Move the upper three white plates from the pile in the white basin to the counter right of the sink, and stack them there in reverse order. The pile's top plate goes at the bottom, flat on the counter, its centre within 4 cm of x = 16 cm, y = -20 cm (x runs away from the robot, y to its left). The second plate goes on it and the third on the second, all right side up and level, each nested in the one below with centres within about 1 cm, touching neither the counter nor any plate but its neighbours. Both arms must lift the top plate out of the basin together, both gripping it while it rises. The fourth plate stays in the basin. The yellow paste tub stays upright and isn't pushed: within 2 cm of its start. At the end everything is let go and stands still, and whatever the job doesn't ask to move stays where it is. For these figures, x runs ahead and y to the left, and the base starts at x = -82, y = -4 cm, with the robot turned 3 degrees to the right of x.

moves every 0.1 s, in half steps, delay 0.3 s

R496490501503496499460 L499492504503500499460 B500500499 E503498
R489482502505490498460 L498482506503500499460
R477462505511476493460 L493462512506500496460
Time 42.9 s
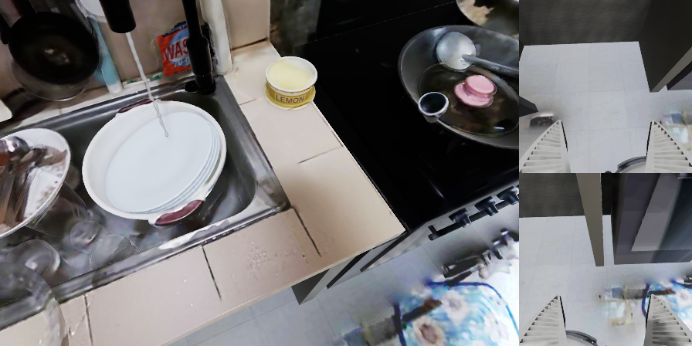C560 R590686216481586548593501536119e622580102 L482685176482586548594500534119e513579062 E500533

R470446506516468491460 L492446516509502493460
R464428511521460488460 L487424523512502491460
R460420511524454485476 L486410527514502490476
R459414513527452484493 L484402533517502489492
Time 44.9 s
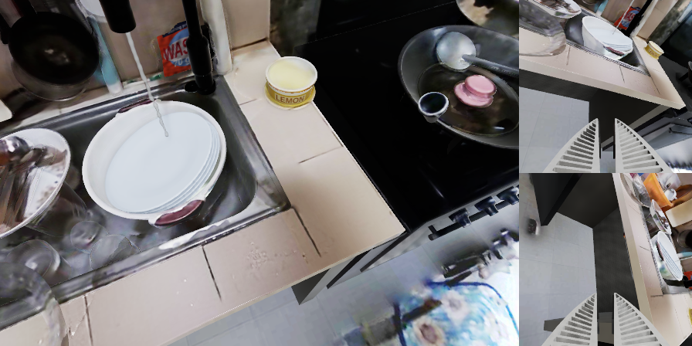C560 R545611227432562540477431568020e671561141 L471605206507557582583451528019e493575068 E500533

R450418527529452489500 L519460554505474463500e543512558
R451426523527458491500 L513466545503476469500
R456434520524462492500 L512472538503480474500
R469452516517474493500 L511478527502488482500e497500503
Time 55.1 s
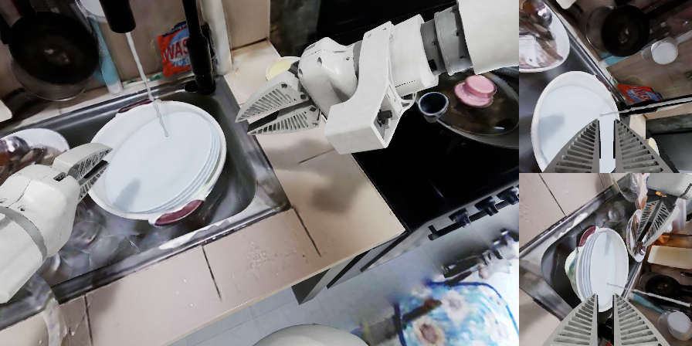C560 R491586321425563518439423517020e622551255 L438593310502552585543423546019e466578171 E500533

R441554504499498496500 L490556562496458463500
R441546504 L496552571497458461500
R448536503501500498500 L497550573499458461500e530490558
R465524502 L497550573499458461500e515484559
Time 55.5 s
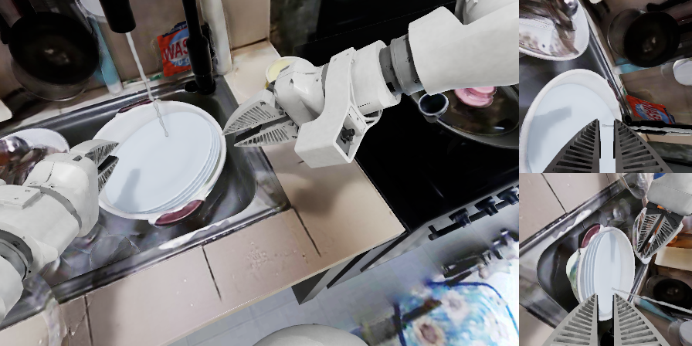C560 R484596321427566517436425516020e615554256 L436602319493555583517419555019e473579176 E500533

R476514502 L485556565496456463500
R489506502 L490546562497460467500
R495502502 L497536561498466470500
L501522545499478478500e480480544
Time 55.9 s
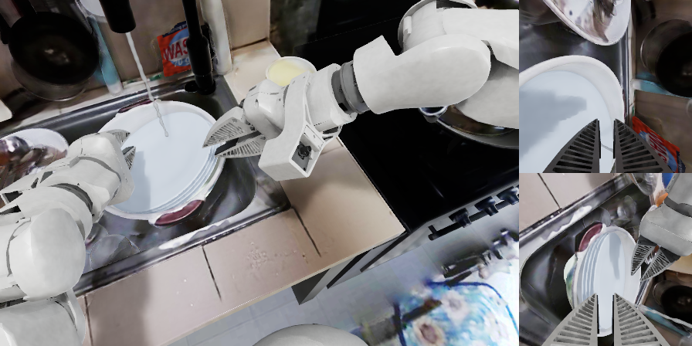C560 R475603321428567517435426516020e606557257 L435614332484560578478420556019e481577188 E500533

L501510532500486487500e466488524
L487508508499492496500
L490502503
L499498504
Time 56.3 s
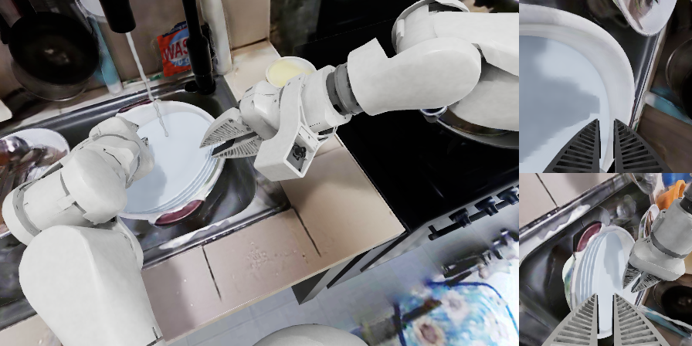C560 R474603322428567517435426516020e605557257 L435620342480564574453428551019e482573199 E500533

hold
hold
hold
L497502508500500500486
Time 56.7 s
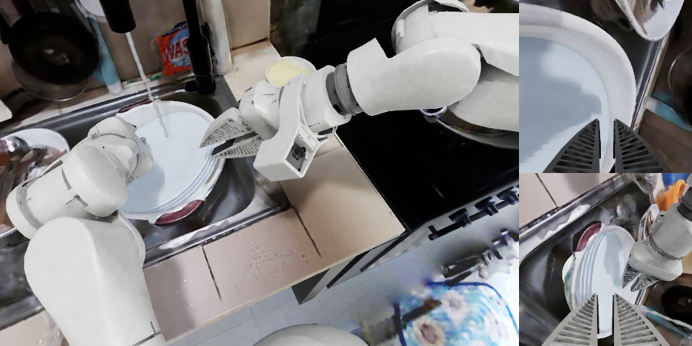C560 R474603322428567517435426516020e605557257 L434621343479565573451428550019e480572200 E500533

L495508513500500500486
L491518526
L487524536500498500506e451482523
L487524536500498500506e447480523
L472528524499498504506
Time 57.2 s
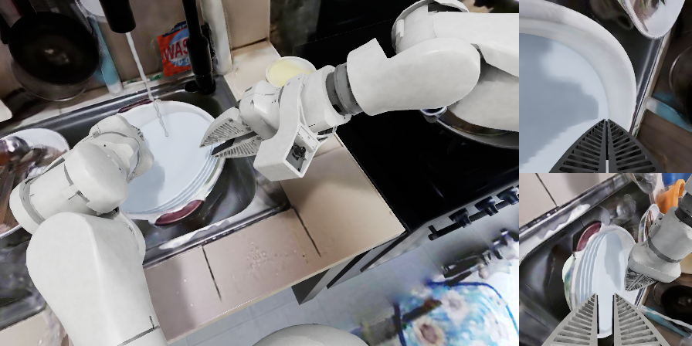C560 R474603322428567517435426516020e605557257 L433622344479565573451428550000e479572201 E500533

L485522512499500502505
L499516504500500500505
L502514494500500500504
L505516491e485504488
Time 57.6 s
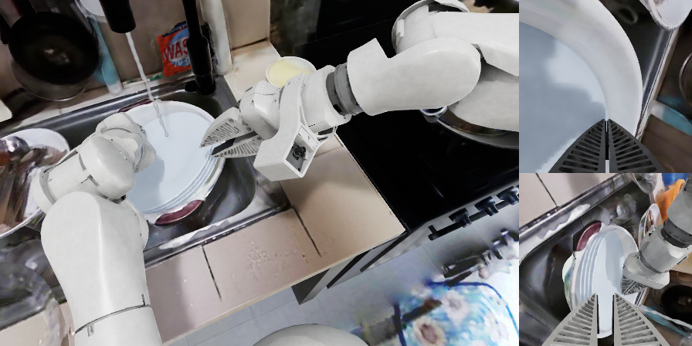C560 R474603322428567517435426516020e605557257 L431628351478565573451428549001e471568206 E500533

L506516489500500500505e483504488
L495518485497500501505
L496516488498500499505
L501512492498500499505
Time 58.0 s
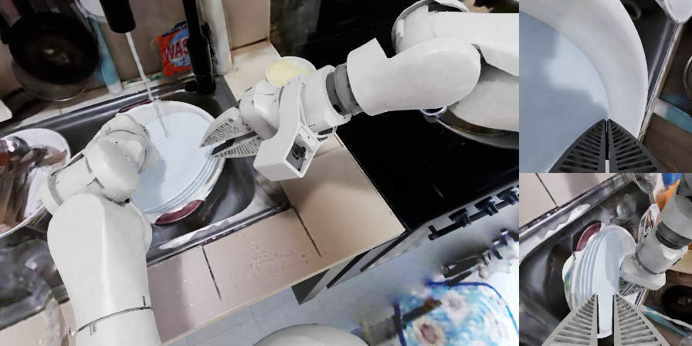C560 R474603322428567517435426516020e605557257 L432629352479564574451427549001e469568205 E500533

L503510492498500499505
L503510492498500499505
L503510492498500499505
L502508494498500499505
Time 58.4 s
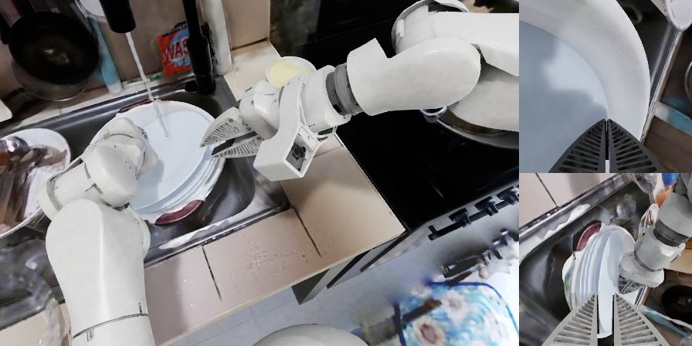C560 R474603322428567517435426516020e605557257 L431630351478564574451427548001e468568204 E500533

L502508494498500499505
L502508494498500499505
R497504501499500502500 L502508494498500499505
R495508502499500504500 L504508495498500499505
R489516502498500506500 L504508495498500499505
R485524501495502507500 L502508494498500499505
R484528498496500505500 L502508494498500499505
R482526496 L501508496498500499505e486498497
R480520497 L501508496498500499505e484498498
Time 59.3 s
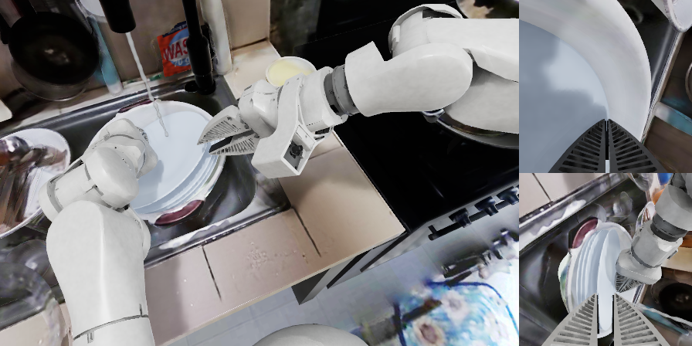C560 R473604324426565518437424516020e604558257 L431630350478564574451427548001e468568204 E500533

R476512502 L498508493498500499505
R475510504499500497500 L498508493498500499505
R476508502 L498508495498498499505
R480506503 L501500492498500499505
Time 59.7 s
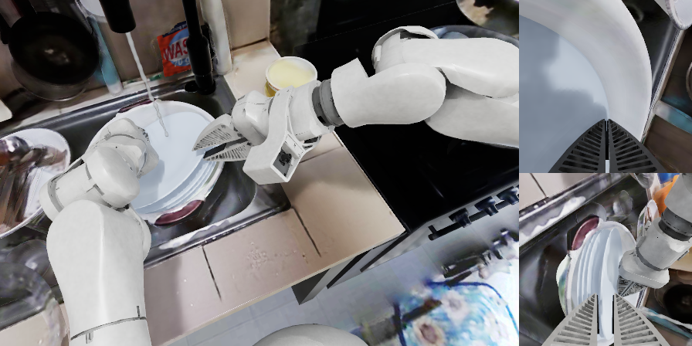C560 R470609324425564517439423518020e601559256 L432630351479564574451427549001e466568204 E500533

R486504503 L504490489498500499505
R491500501503498499500 L512466472500500500505
R494496498 L516446461501498503505
R498494495503496499500 L526436439504496501505
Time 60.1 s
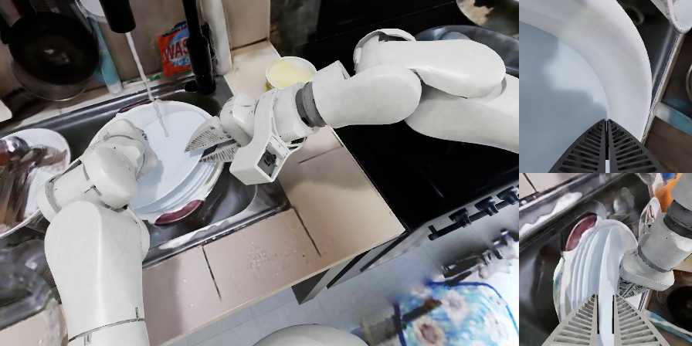C560 R465611325426565517438424519020e596559257 L431630349479565573451428549001e467569203 E500533

R498496495505496498500 L532430422506496500500e525536424
R499498496 L539434408506496500518e525536413
R499498496 L537438403506494500518
L547452400506492500511
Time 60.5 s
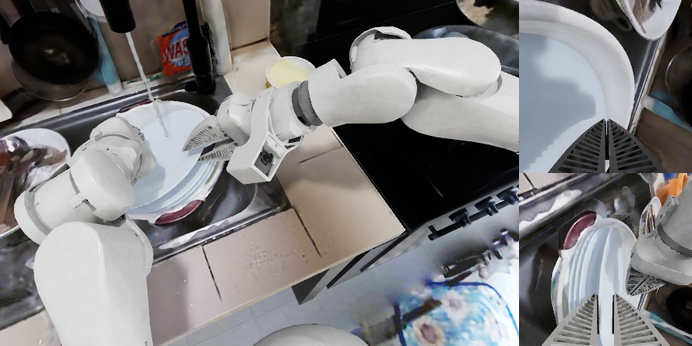C560 R465611325426565517437424516020e595559258 L436618341477563574451427547001e471573194 E500533

L557462399508492501500
L565474396508492501500
L564476393509492499500
L555490405509492499500e543500397
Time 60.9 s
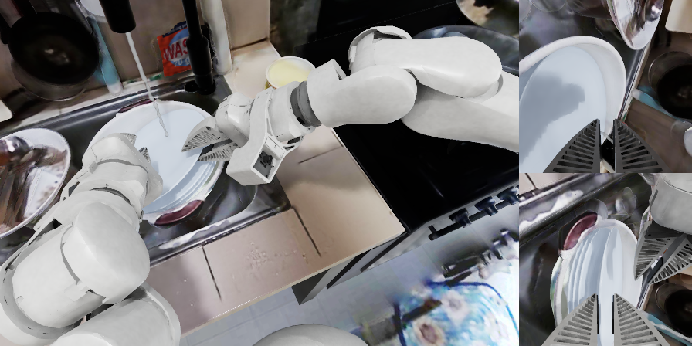C560 R465611325426565518437424515020e596558258 L443606325474559576450424542018e477579180 E500533

L546502419506492500500e532494405
L523530447
L507546475
L503544492
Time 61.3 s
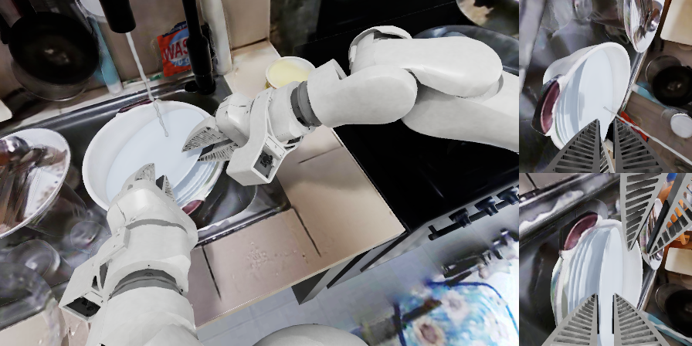C560 R465611325426565518436424515020e596558258 L457601305470553579448421533019e489581159 E500533

L501532498
L499514502
Le489500496
Le488500498
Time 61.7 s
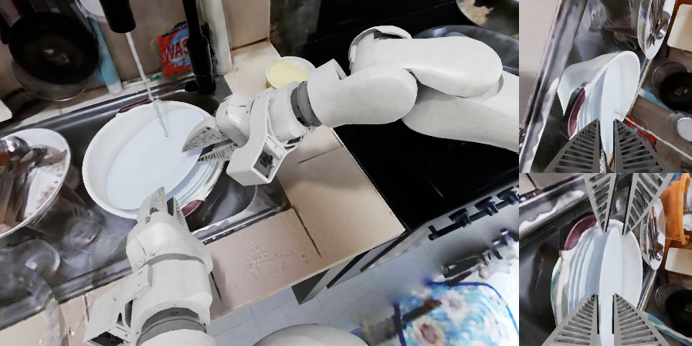C560 R465611325426565518436424515020e596558258 L459608300469553579448421532019e491580151 E500533

L499496504
L499494504
L501494504
L501496503
